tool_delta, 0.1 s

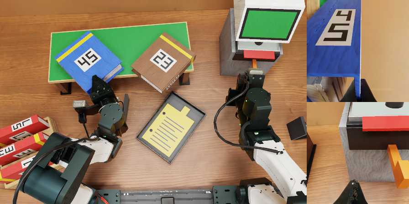R 260 770 348, 5 40 92, 100 0 -5, 0. L -199 754 345, -43 5 90, -4 -100 4, 3. Camera 931, -2 94 33, 100 2 0

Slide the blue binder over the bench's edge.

R500500500500500500500 L488499489497528488497
